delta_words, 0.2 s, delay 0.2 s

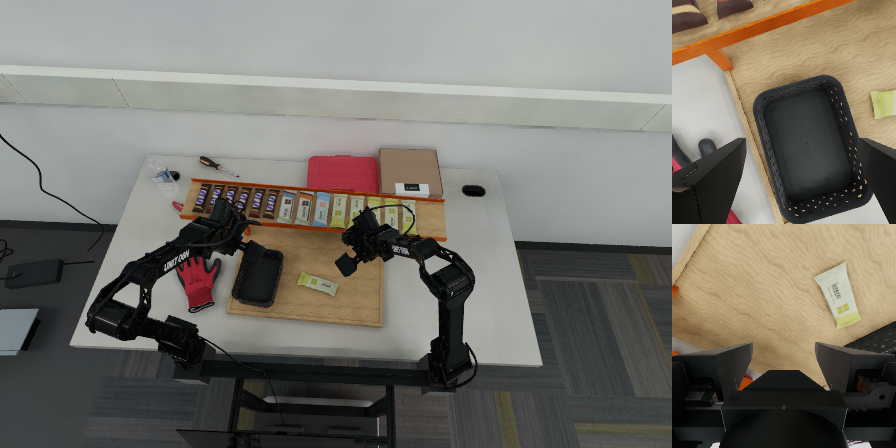R 84 1045 491, -33 91 24, -74 -9 -66, 64. L -255 960 482, 18 91 38, 90 0 -43, 64. Camera 1213, 2 86 50, 100 -3 0

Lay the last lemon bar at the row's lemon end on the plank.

R left 55 down 25 near 24 tipaway 3 ccw 12 tipleft 2 open 1 L right 0 tipaway 0 open 1
